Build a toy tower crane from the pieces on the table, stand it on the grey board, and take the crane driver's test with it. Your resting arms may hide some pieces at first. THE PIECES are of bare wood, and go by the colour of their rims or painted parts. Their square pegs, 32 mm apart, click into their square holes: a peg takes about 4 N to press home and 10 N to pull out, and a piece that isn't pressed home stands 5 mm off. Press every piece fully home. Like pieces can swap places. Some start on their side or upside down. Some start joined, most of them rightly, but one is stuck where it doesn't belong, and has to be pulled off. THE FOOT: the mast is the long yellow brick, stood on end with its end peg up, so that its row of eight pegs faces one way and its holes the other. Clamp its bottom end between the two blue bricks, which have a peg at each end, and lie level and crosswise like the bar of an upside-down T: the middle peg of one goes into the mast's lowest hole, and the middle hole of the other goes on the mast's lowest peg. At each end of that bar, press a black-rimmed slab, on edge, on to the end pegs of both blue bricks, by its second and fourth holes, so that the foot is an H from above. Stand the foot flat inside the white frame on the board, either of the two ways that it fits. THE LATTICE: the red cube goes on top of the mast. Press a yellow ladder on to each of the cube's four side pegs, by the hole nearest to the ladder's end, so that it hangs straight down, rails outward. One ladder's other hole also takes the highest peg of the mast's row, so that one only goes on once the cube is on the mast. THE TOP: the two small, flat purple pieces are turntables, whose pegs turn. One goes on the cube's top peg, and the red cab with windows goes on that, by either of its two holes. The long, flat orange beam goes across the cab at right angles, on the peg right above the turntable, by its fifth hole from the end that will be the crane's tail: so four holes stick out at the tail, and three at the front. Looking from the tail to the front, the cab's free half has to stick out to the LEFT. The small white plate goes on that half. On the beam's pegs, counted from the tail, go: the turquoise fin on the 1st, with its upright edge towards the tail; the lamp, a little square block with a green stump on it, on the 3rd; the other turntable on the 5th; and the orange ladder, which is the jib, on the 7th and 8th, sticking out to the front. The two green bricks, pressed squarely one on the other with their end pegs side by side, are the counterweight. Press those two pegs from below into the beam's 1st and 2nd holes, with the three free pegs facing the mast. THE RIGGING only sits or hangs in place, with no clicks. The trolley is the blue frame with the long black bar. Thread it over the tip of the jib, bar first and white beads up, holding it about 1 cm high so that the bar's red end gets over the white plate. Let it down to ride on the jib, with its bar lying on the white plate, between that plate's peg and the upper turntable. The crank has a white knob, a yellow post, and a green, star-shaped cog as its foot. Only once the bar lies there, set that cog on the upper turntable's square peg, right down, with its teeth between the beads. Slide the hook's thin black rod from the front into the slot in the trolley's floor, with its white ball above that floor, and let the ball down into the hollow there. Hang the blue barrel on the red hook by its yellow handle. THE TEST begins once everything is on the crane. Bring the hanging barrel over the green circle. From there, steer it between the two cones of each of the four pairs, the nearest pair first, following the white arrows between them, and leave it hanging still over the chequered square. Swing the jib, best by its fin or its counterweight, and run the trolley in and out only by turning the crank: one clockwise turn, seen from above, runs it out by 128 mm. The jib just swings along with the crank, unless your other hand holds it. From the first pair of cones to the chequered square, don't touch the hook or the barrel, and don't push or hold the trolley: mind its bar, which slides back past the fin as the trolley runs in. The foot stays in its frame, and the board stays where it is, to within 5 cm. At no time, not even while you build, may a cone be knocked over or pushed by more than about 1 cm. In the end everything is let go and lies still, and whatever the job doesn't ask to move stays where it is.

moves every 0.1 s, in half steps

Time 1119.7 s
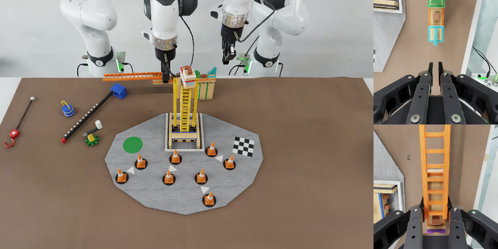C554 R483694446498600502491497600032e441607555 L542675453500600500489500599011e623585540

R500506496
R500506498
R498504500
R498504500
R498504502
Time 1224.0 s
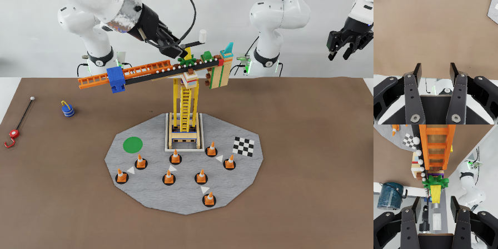C554 R498618398566570527464498593057e407583491 L631647430500600500401500490050e611586548

R392426488488488506520
R372430497480482509508
R349448520467470513500
R334464538461460517500
R330490550461456517500
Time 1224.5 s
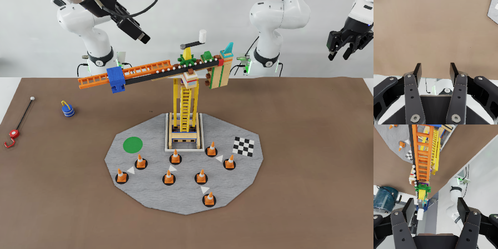C554 R471608399555580522452509587071e402582495 L631647430500600500401500490050e611586548

R330510556463456515500
R336546552472462511500
R342576550480470507500
R350604544490478502500
R357620535494484498500
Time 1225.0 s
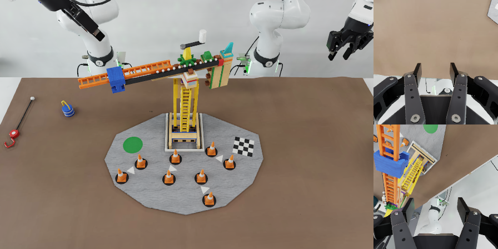C554 R439617406543588519436516575071e392581508 L631647430500600500401500490050e611586548

R361630529494488498500
R363632525494490498500
R365630525494492496500
R365626527494492496500
R363624523492490498500
